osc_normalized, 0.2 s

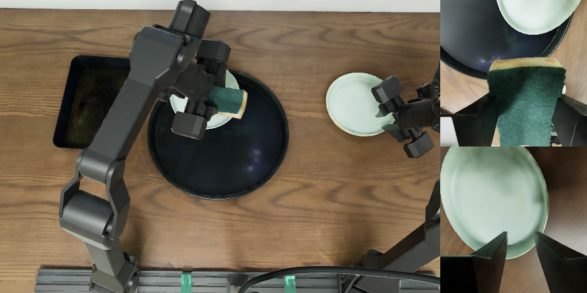R 383 -352 74, 29 20 -94, -77 -53 -35, 28. L 356 51 226, 10 -41 -91, 93 -28 23, 38. Camera 22 42 900, 33 0 -94, 1 -100 0

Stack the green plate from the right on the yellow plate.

[0.013, 0.018, 0.026, 0.002, -0.012, 0.061, 0.35, 0.000, 0.000, 0.000, 0.000, 0.000, 0.000, 1.00]
